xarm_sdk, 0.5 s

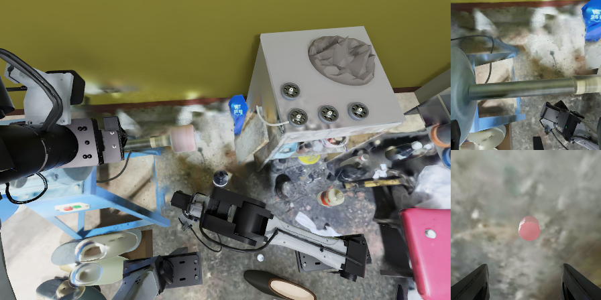R 167 134 72, -1 -3 -100, 85 52 -3, 53. L 277 287 660, 46 -1 -89, 0 -100 0, 98. Camera 121 80 1006, 31 -6 -95, -10 -99 3
right.set_servo_cartesian([167.1, 134.2, 72.3, -178.5, 0.9, 121.5])
right.set_gripper_position(462)
left.set_servo_cartesian([277.3, 286.9, 659.6, 179.8, -27.4, -0.1])
left.set_gripper_position(850)

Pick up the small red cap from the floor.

right.set_servo_cartesian([167.0, 138.8, 67.7, -179.0, 0.7, 122.3])
right.set_gripper_position(455)
left.set_servo_cartesian([277.3, 286.9, 659.7, 179.8, -27.5, -0.1])
